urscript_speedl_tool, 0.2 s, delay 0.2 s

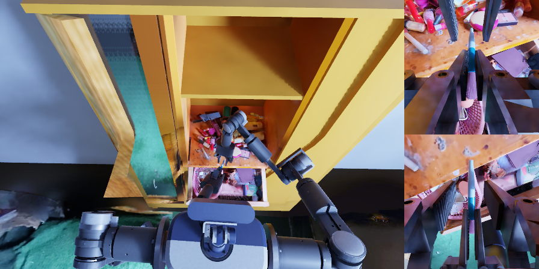R 119 1178 614, 1 100 2, 92 0 -40, 34. L 103 1188 572, 33 57 75, 92 0 -40, 8. Camera 1254, 0 83 56, 100 -1 0

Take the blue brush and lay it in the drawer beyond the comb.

speedl(in_tool([-0.001, 0.003, -0.001, 0.00, 0.00, 0.00]), a=5) # right
rq_move(135) # right
speedl(in_tool([0.000, 0.000, 0.000, 0.00, 0.00, 0.00]), a=5) # left
rq_move(253) # left
